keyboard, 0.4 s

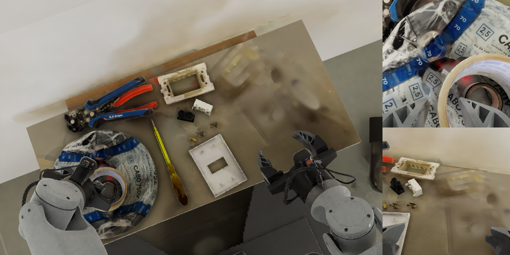R 185 1136 225, -39 58 71, 87 -3 50, 79. L -221 1207 165, 10 93 35, 88 8 -47, 26. Camera 1276, 0 97 23, 100 0 0

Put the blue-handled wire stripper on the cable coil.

L> r15 s1
